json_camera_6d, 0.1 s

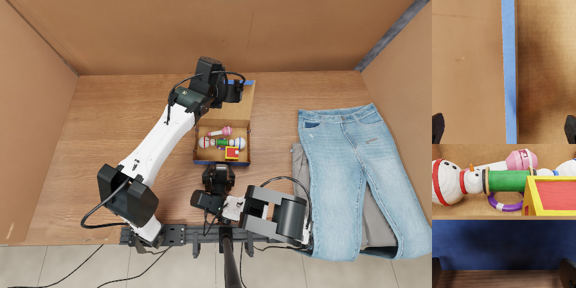R 12 96 812, 4 -73 69, 100 4 -2, 80. L 5 -206 672, 24 -47 85, -7 87 49, 85. Camera 826, -1 -36 -93
{"right": {"position": [0.012, 0.096, 0.812], "rotation": [0.011, -0.687, -0.727, 0.999, 0.039, -0.021], "gripper": 0.080}, "left": {"position": [0.005, -0.206, 0.672], "rotation": [0.967, 0.177, -0.181, -0.067, 0.867, 0.493], "gripper": 0.085}}

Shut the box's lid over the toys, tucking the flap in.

{"right": {"position": [0.012, 0.096, 0.812], "rotation": [0.011, -0.685, -0.728, 0.999, 0.040, -0.022], "gripper": 0.079}, "left": {"position": [0.011, -0.218, 0.722], "rotation": [0.960, 0.095, -0.263, -0.030, 0.970, 0.241], "gripper": 0.086}}
